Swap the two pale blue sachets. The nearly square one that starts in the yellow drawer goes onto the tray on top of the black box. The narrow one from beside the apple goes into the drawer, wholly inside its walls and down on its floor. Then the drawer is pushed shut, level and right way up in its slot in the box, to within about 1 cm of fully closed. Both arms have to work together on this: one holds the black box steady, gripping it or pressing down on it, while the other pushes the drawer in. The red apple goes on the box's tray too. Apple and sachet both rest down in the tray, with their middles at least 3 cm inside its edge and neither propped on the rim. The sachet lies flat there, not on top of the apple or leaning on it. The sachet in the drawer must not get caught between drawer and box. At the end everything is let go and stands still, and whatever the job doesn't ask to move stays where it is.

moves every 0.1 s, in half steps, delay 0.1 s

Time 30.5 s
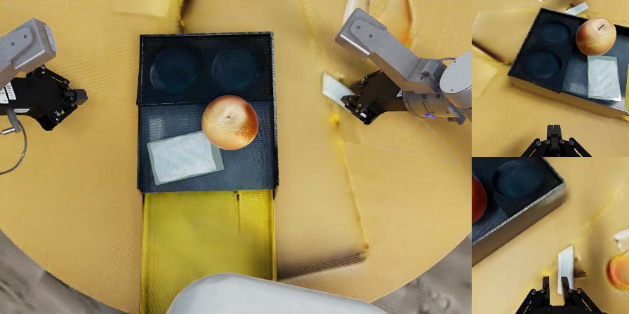C575 R537741330455586525552502585015e618683254 L445730334566571526536500407000e373643250

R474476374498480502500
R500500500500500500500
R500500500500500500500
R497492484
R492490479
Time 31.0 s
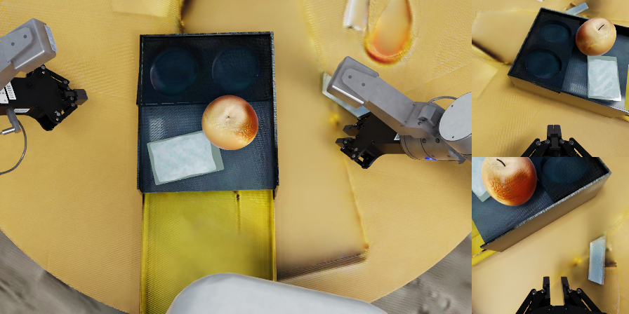C575 R535741319453586521547504588015e621681248 L445730334566571526536500407000e373643250

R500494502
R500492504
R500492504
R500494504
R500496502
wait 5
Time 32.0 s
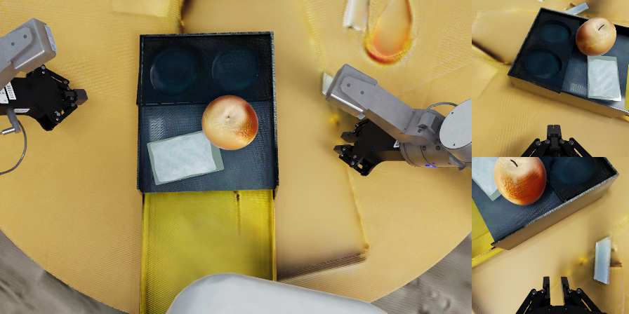C575 R535740319453586522547503588015e621681248 L445730334566571526536500407000e373643250

R503506516500502500505
R509512531502506500505
R521528567504512500519
R529540592504516500517
R529544592502516498522
R525538582502514500514
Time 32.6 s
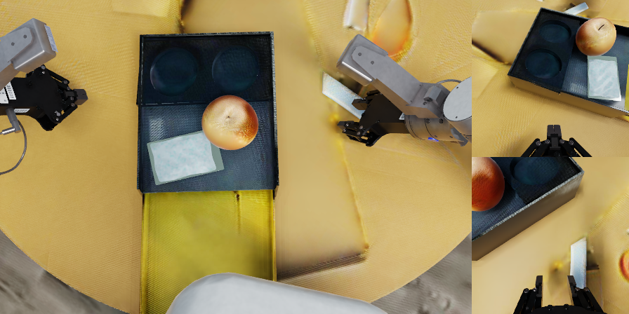C575 R541747338456585530557501582042e618684252 L445730334566571526536500407000e373643250

R515526557502508500512
R511518533500506498506
R501508514
R500504504
hold
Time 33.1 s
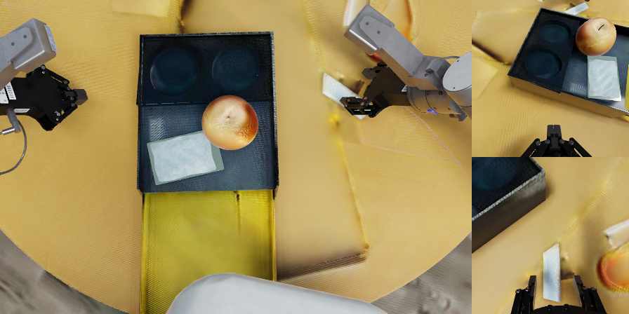C575 R543750345457585532560500580050e615686256 L445730334566571526536500407000e373643250

R500504500
R500504500
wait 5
R496516502
R494532504
R490544503
R488550501
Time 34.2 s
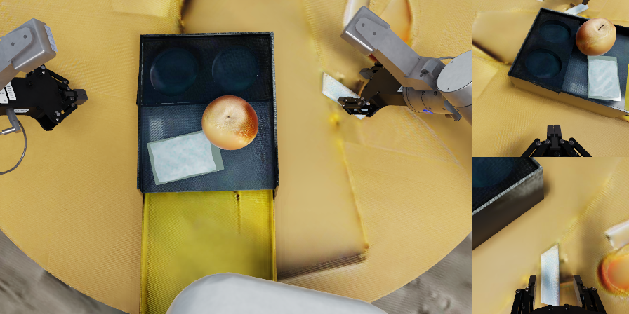C575 R542756346458585532560499580050e613688258 L445730334566571526536500407000e373643250

R488540501
R492528499
R494520500
R494520500
R496512498
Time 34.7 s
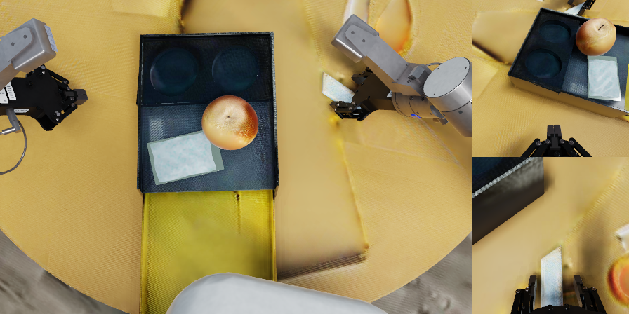C575 R540761347458585532560500580051e611690259 L445730334566571526536500407000e373643250

R498508496
R500508494
R500508494
R500508494
R500508494
R500508494
R500508494
R500508494
R500508494
R500508494
R500508494
R500508494
R497508492
R497508490
R497508490498498500463
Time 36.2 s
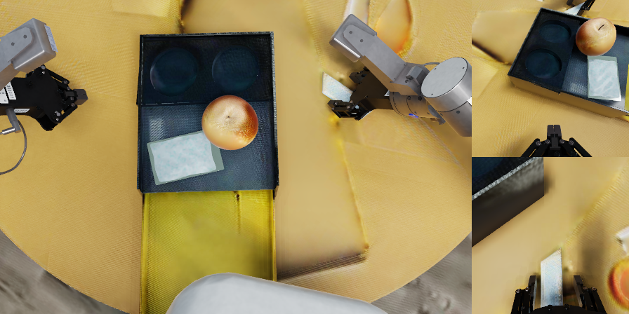C575 R540761347457584533560499580045e611690259 L445730334566571526536500407000e373643250

R497508490498498500463
R502508494500500500475
R502506494498500500486
R502506494498500500486
R502506494498500500486
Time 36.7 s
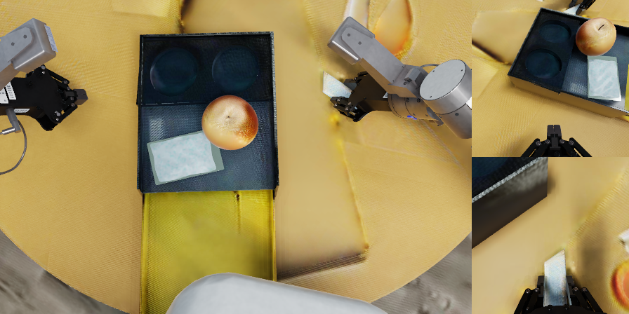C575 R539761347457584533559499580029e611690259 L445730334566571526536500407000e373643250

R502506494
R502506494
R502506494
R502506494
R502506494
R502506494
R502506494
R502506494
R502506496
R502506494
R502506494
R502506494
R502506494
R502498496498500500504
R502490496
R502490498
R502492502
R500492504
R500492504
